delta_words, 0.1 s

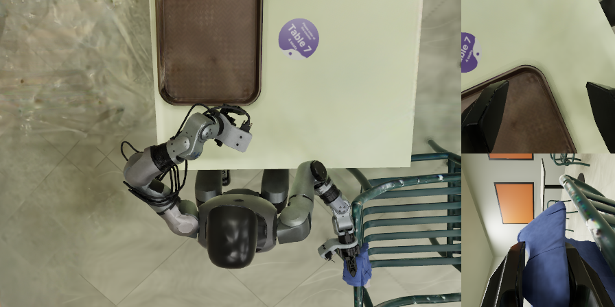R 334 1222 -663, 21 0 -98, 1 100 0, 22. L -19 1107 -187, 49 87 -11, -42 12 -90, 65. Camera 1361, -3 97 -23, 100 3 0

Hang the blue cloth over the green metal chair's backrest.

R left 12 down 11 near 2 tipright 3 close 22 L right 0 tipaway 0 open 1
